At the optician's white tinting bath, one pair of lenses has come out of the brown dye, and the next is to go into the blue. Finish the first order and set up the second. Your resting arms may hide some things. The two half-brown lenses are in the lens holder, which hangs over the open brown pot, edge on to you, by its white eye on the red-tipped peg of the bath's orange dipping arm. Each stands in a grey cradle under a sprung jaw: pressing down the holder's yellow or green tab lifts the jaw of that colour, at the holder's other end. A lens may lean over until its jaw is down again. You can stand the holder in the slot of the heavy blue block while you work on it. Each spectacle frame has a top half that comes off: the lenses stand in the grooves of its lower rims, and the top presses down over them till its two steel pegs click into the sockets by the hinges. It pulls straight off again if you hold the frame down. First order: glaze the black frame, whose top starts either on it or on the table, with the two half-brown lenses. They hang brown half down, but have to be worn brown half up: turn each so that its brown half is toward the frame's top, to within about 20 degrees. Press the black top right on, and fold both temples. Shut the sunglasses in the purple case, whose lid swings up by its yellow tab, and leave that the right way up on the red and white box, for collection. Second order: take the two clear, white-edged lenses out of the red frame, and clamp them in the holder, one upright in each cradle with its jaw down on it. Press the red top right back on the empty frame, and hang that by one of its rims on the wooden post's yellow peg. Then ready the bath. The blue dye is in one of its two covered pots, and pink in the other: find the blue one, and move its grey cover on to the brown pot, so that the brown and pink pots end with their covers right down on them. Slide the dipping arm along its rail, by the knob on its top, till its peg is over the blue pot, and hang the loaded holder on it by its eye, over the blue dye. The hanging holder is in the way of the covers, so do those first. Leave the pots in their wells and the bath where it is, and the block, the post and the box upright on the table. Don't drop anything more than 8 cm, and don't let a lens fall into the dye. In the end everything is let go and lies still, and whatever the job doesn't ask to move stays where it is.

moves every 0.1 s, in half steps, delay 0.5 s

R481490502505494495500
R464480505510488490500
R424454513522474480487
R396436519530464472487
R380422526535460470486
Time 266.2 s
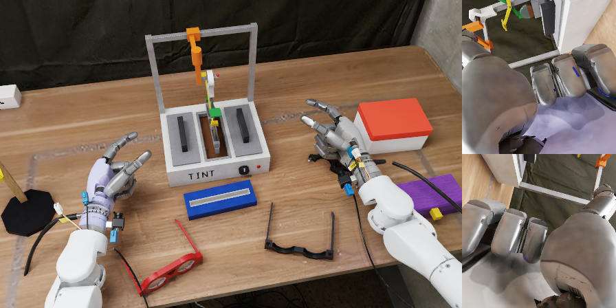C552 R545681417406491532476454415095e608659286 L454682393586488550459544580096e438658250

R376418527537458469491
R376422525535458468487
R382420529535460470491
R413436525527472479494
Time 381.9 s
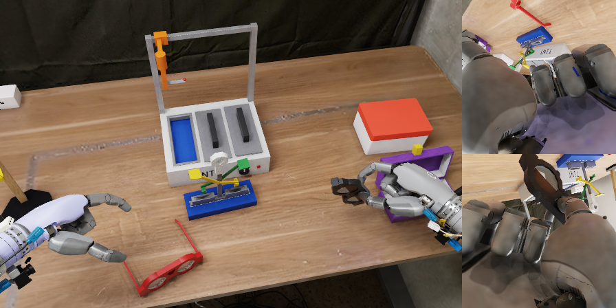C552 R571683368427565519495524403009e620657247 L449672337561579494491515598092e412629214

R586518530537520450495
R580518527536518452495e497498485
R559514520526514464495
R535516509515510479495
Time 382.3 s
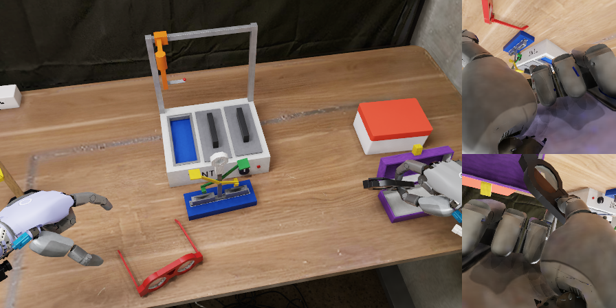C552 R596690377463579549498552415009e621656245 L440672337542591502497500600092e411627215

R516510503508504489495
R506506499
hold
hold
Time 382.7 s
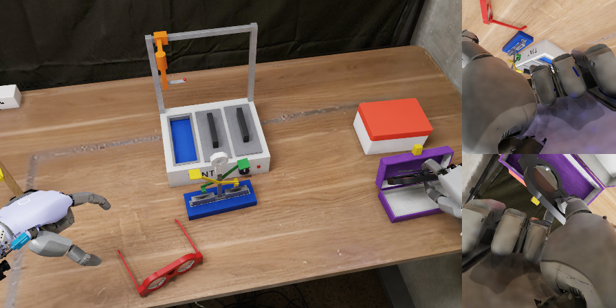C552 R611693382494572569507570429009e619657243 L440672337542591502497499600092e411627215

hold
hold
hold
hold
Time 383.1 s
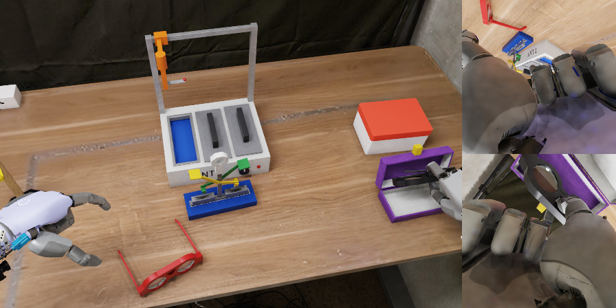C552 R614695383501568573510573432009e619657243 L440673337542591502497500600092e411627215

hold
R502522498498498502495
R504542499495494503495
R500548500495496503495
R497538504
R495530503
R497524504
R499512506500500500517
R499502506500500500517
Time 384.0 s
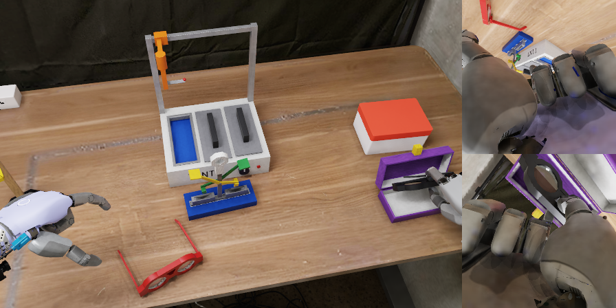C552 R615700382499570572511571431009e620657245 L440673337542591502497500600092e411627215

R497498504500500500511
hold
hold
hold
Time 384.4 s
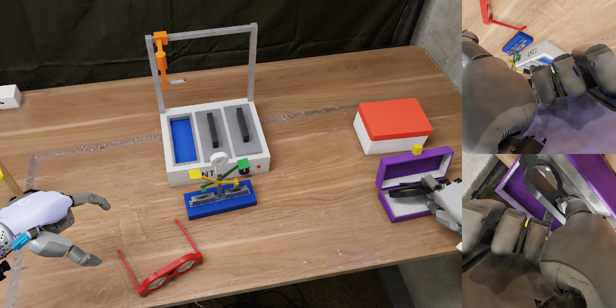C552 R615707383499570571511571431010e619658247 L440673337542591502497500600092e411627215

hold
R499492494
R499486485
R503474468
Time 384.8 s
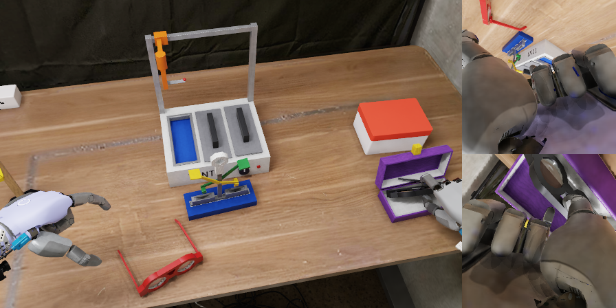C552 R615706383499570571511571431020e619658247 L440673337542591502497500600092e411627215

R503468454
R503474458
R503484468
R502494482
R502500490
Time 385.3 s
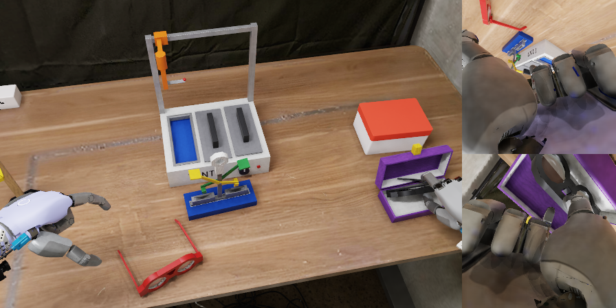C552 R614704382499570572511571431020e619657245 L440673337542591502497500600092e411627215

R501504494
R501504496
R501504496
R501504496
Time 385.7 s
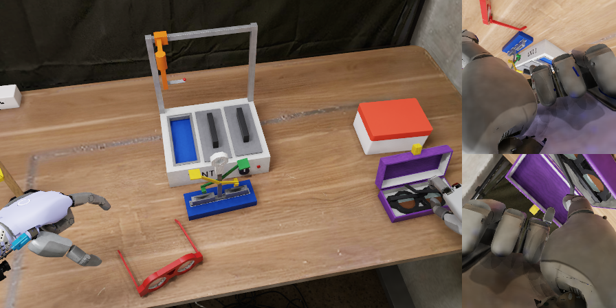C552 R615698376499570572511571431020e619655238 L440673337542591502497500600092e411627215

R501502496
hold
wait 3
R501504506489496504500
R501510513480492506500
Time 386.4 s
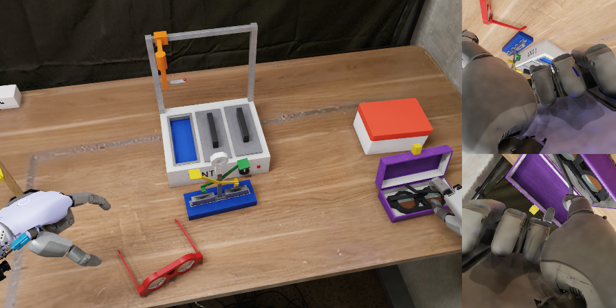C552 R615699375499570571511571431020e620655238 L440673337542591502497500600092e411627215

R504512529459484510490
R504520540441478516490
R510514551438474516492
R509518553437474518500
R505512544454482513495
R505508536470490508500
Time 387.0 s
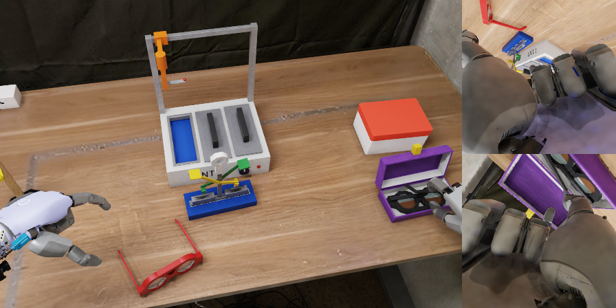C552 R614703375490582556512557419017e625652247 L440673337542591502497500600092e411627215

R498516518485494503500e501464574
R499516514e503478533
R500528500
R498530498
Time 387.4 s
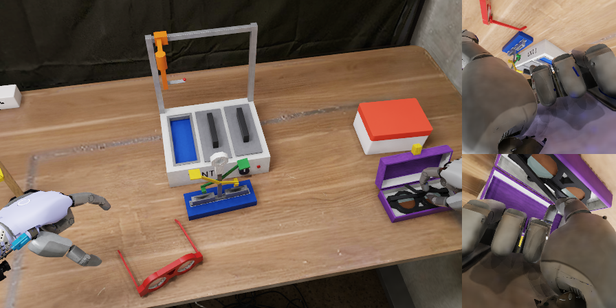C552 R615706382474595519521525406002e634645272 L440673337542591502497500600092e411627215

R499516504
R499510504
R502476502
R502444500
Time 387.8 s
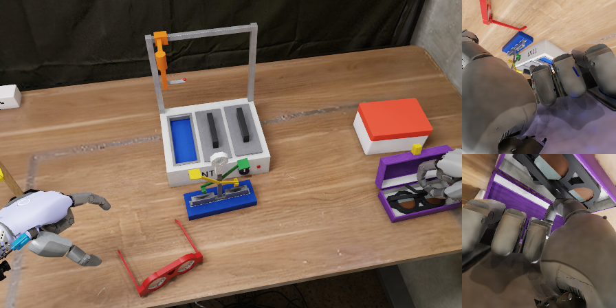C552 R614710385471595509525516404000e634638288 L440673337542591502497500600092e411627215

R504456503e522486472
R506488499e517486487
R504512491
R499510494
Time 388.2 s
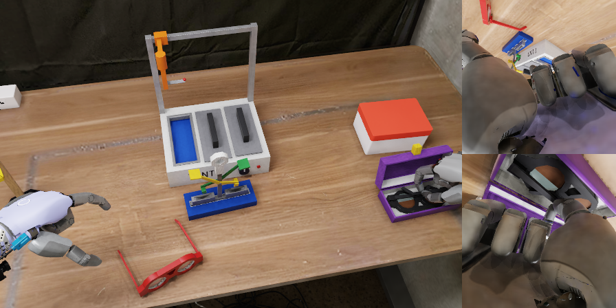C552 R614712385471595508524516404000e634638289 L440673337542591502497500600092e411627215

R502500500
hold
hold
hold
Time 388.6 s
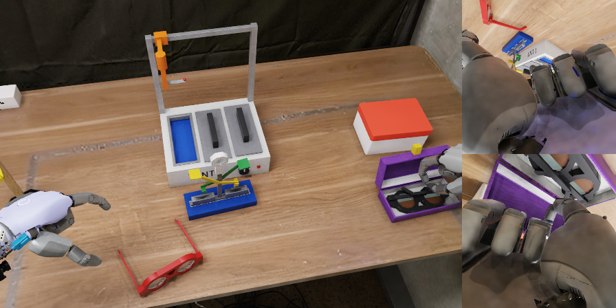C552 R614705385471595509524516404000e637636285 L440673337542591502497500600092e411627215

hold
hold
R502472500498500498514
R502444500498502498506
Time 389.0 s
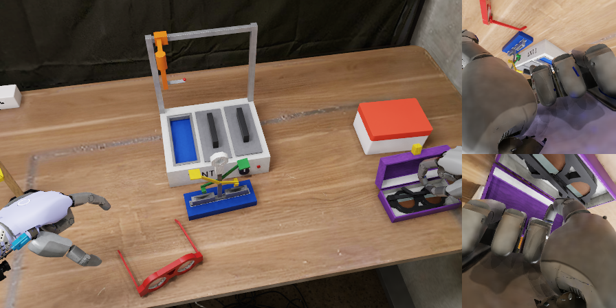C552 R614705385471595509524516404000e637636284 L440673337542591502497500600092e411627215

R499394514498502489500
R497362522493500482500
R485404572492498468521
R478472616489500457521
R472518584490500469514e477480583
R479528541497500483508e486494540
R496530507498500491500
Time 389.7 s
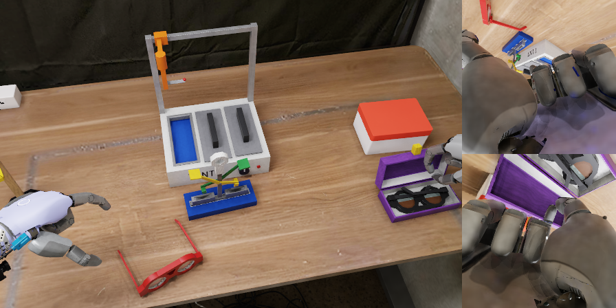C552 R615691387475597506523511403004e640633281 L440673337542591502497500600092e411627215

R492510500
R495496503
R497496504
R497498504
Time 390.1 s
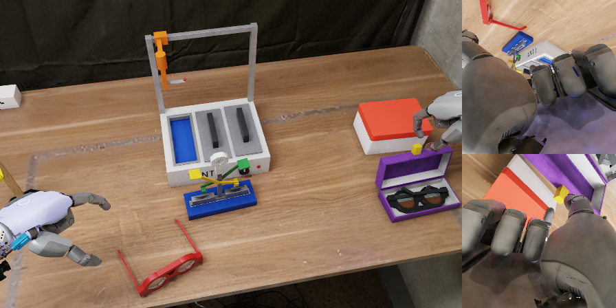C552 R612686402498600499523500403024e640626292 L440673337542591502497500600092e411627215

R498498502
hold
hold
hold
hold
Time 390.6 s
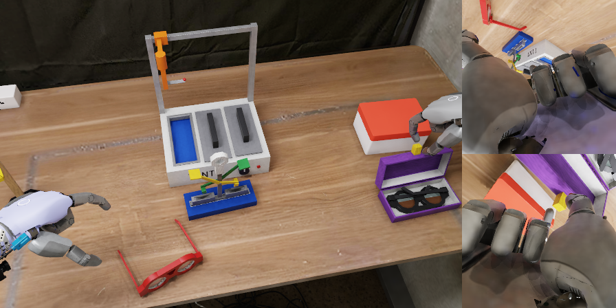C552 R612689402500600498523498403026e639627293 L440673337542591502497500600092e411627215

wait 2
R500526498
R500552498
R507532477
R510494459
R516490440504500501500
R521488437512500502500
R523502429516500503500
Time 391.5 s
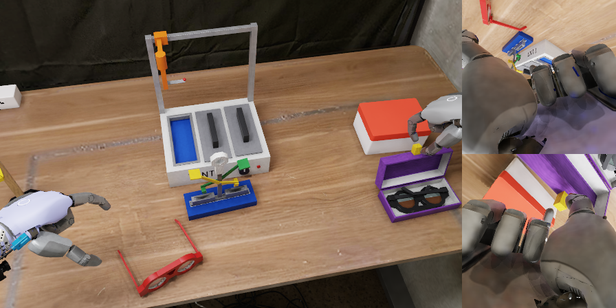C552 R611691403500600499524499403026e639627292 L440673337542591502497500600092e411627215

R525510430520502502500
R525518430522502504500
R522522431524502505500
R520528435524502505500
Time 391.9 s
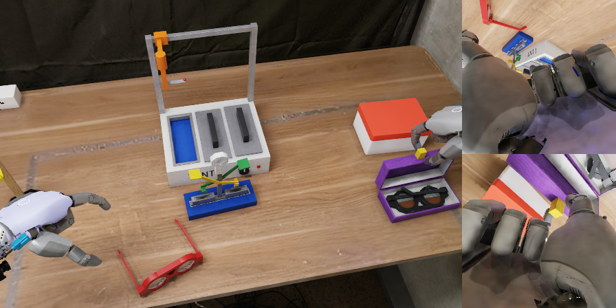C552 R613690394497600504524505403026e643628281 L440673337542591502497500600092e411627215

R517534438523500507500
R515542446521500506500
R514550450521502506500
R512552460519502506500
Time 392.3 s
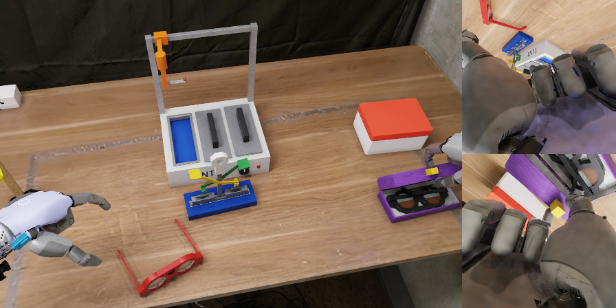C552 R616692383495598519524519405026e645630264 L440673337542591502497500600092e411627215

R511554468517502506500
R506546479511502504500
R506544483505502503500
R503492495
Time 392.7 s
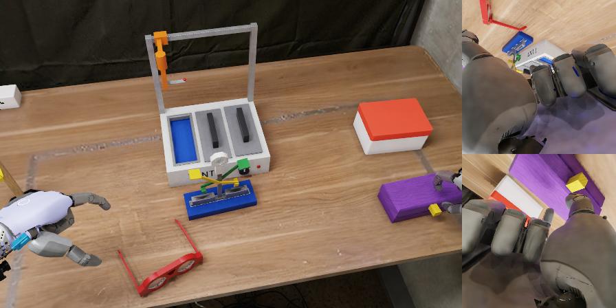C552 R619699371490592538523540411026e641637248 L440673337542591502497500600092e411627215

R502454498e516474481
R502458498e515476485
R504486499
R503504496
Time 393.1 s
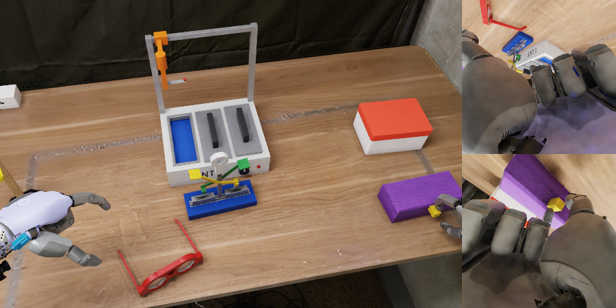C552 R620707366488588546521548415026e638640243 L440673337542591502497500600092e411627215

hold
hold
R485492501496498501500 L513514497502490500492
R469482500491496502500 L524530493502482498492
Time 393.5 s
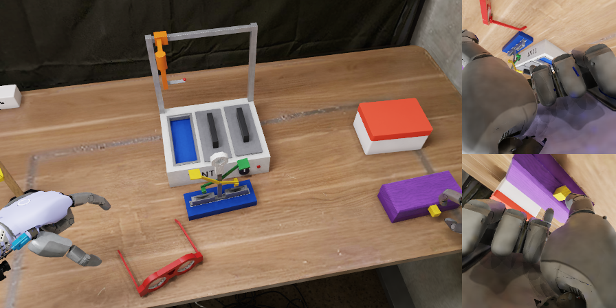C552 R620702366487587547520549415026e640638242 L440673337542591502497500600092e411627214

R433460500487492505500 L557564479503462495475
R407448497480490508500 L577588475506446493478
R390438498478488510500 L600602460504442489471
R390436498478486510500 L604600460505442487479
R372428498473484511500 L586574469504458489485
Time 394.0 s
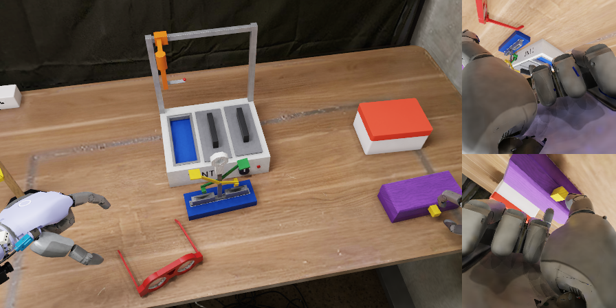C552 R619702365487588545520547414026e640637241 L441674338542591505492498600089e414629211

R353420498469484514500 L568552477502474490493
R367426499470482514500 L533524490501488494500
R396442501473484511500 L517510495
R438466505476488509500
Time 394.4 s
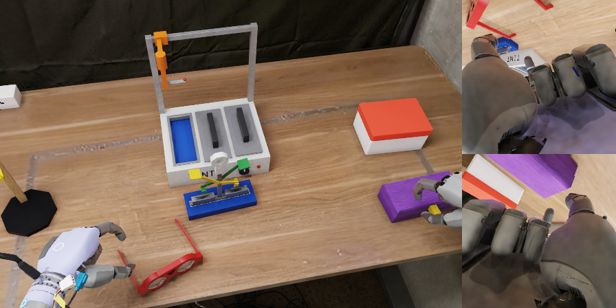C552 R598690364477594527523532408026e642635245 L454693334536588529449493586040e432641195

R462478504478488510500
R489494506478490506500
R499498506480492506500
R501502506489496504500
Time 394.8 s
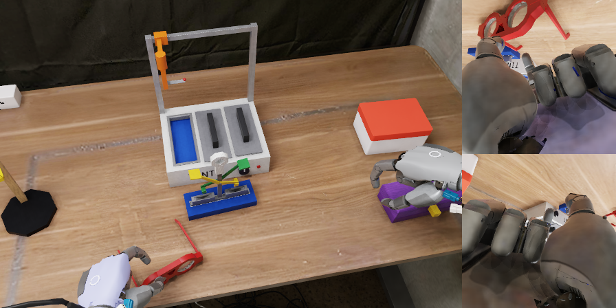C552 R573676364466594502531513406026e645631256 L463700331537586534440494580033e443646190

R501502506
R500498502
hold
hold
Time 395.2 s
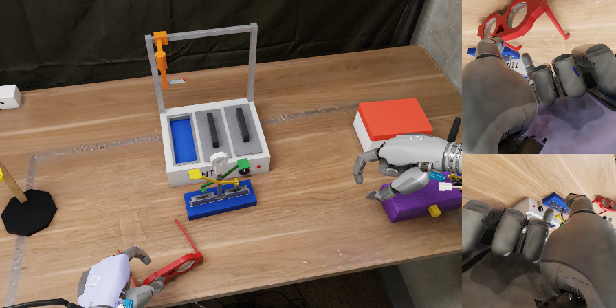C552 R568673363461591486537501407026e647627266 L463700331537586534440494580033e443646190

L504506503
L507514506
L514526509
L518536512
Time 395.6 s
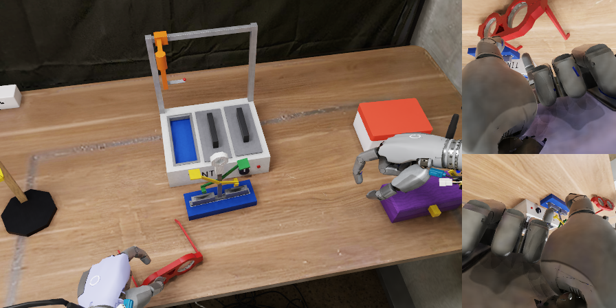C552 R568674364461590482538498407026e647626269 L463700331537586534440494580033e443647190

L516532511
L512522509
L507510506500500502468
L504504501500500502468
L502500500500500500495
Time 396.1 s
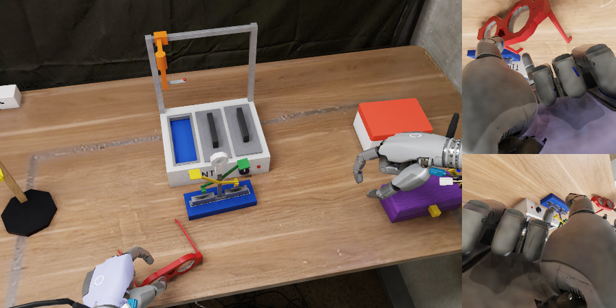C552 R568674364461590483538499407026e647626269 L464704333537586534439494579033e444648192

L500500498498500500495
L500502498498500500495
hold
hold
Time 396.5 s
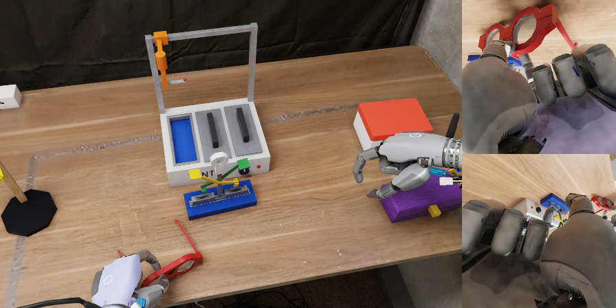C552 R568674364461590483538499407026e647626269 L466707334537586534440494580008e445650194

hold
hold
R482514498502500500500 L500486500
R466528497504502503500 L500472500
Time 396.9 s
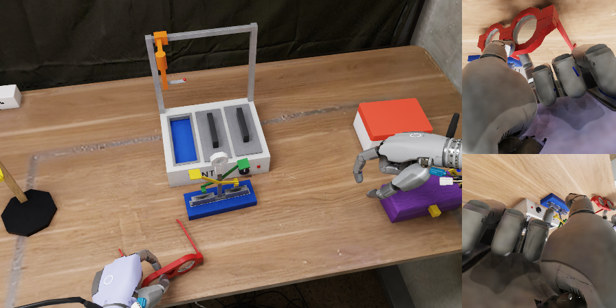C552 R568674364461590483538499407026e647627269 L466707334537587534440494580008e445650194

R430556494505506505491 L506460481502506500495
R402578492507508507491 L512458464502514500495
R381590483506506509490 L534460454500520500495
R377592485506506509494 L550460457502524502495
R376588487506508509494 L601484507502526500495
R378586487506508509500 L640510554500524500495
R409564487504504509500 L658518584502522498495
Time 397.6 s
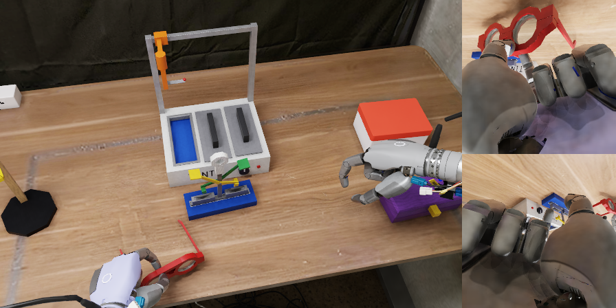C552 R560682365459590488535503406022e644632268 L467702332538587532442495581008e443648192

R437542491501502506500 L650520592504520499495
R471518500 L612516572504514499495
R490504500 L577506551502510498495
L535512528
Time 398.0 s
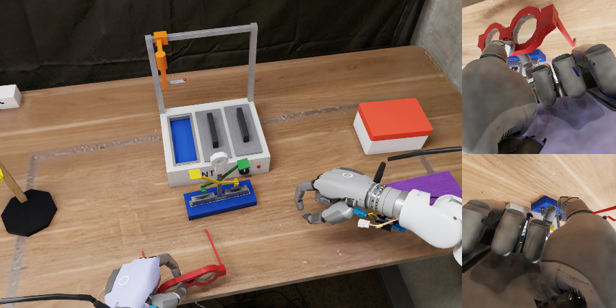C552 R534702363453588497528512405005e633646267 L485700330542588524457496590008e441648195

L512520513
L502514502
L504504501
hold
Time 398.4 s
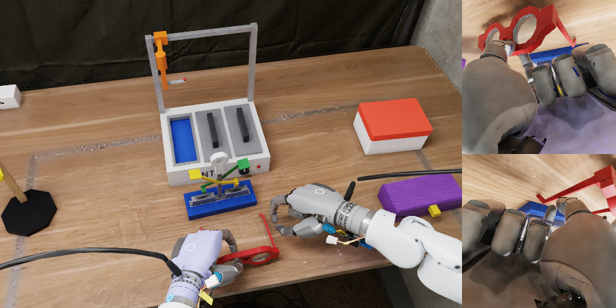C552 R526708362451587498527513405005e627653267 L506704342545587520466496594008e446659211

hold
hold
hold
R498518498500502500500 L500500498502500500495
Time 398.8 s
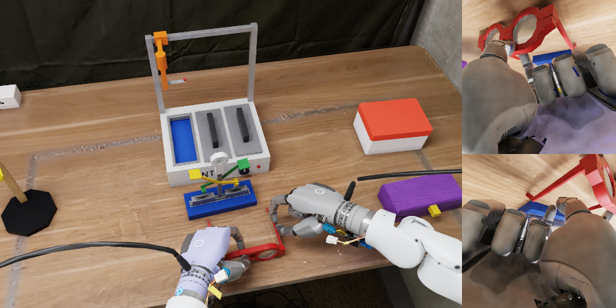C552 R526708362451587498527513405005e627653267 L509707345545587520467495594008e447661215

R495536495500504500500
R495528493 L498500498502500498495
R497512493 L498498498503500495495
L494498499504500491495
L490496500504500489495
L488494500502498488495
L488494500502498488495
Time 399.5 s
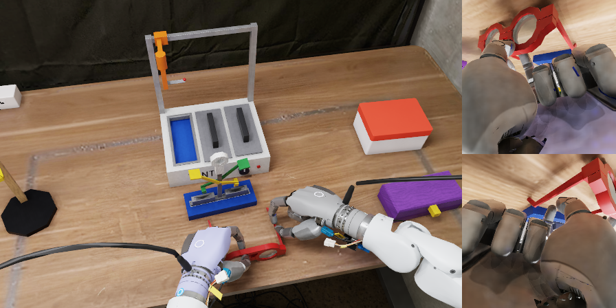C552 R526711362451587500525513404005e626654266 L509707345545587521467494594008e448661215

L490496500504498491495
L490500500
R498476498 L492502498
R500450500 L494500499
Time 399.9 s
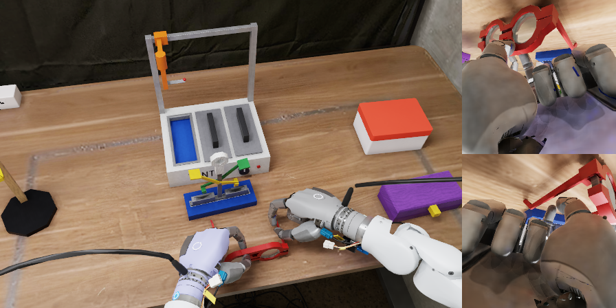C552 R526712362451587499525513404005e625654266 L509706344553582523467495594008e447660213

R494436491501502496505 L494500499
R490440480501506494505 L496500501
R473440445500508488514
R462440425497512483513
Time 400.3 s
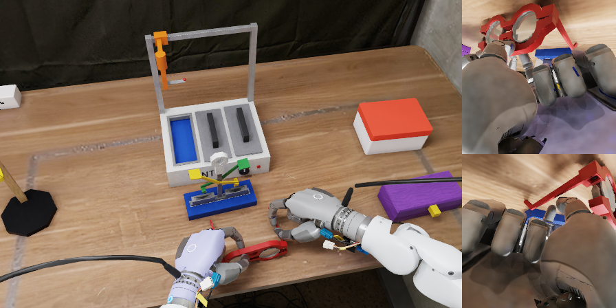C552 R526711361451587499525512404005e626654265 L508705344556579524466495594008e447660212

R455468423496510489514
R460508437497508493510
R479520463497504495505e494504491
R488506481e504498503
